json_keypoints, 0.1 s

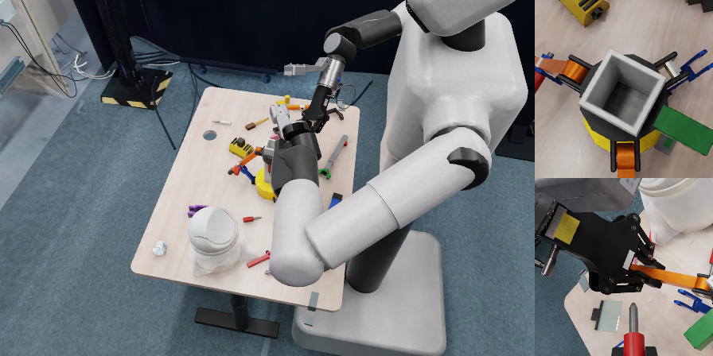R 254 -98 257, 17 81 -56, 66 -52 -54, 15. L 305 5 172, 17 -25 -95, -90 -44 -4, 12. Camera 214 696 1121, 11 -59 -80, -98 -19 0
{"right": {"points": [233.7, -195.5, 324.7, 242.8, -89.5, 266.7, 265.7, -107.4, 247.8]}, "left": {"points": [285.0, 35.4, 286.3, 291.0, -2.2, 171.3, 319.6, 11.8, 172.7]}}

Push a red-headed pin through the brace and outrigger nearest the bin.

{"right": {"points": [228.0, -197.4, 316.5, 245.3, -93.4, 258.3, 257.8, -103.9, 246.7]}, "left": {"points": [280.0, 45.6, 274.0, 296.4, -0.3, 163.9, 314.3, 8.6, 164.7]}}
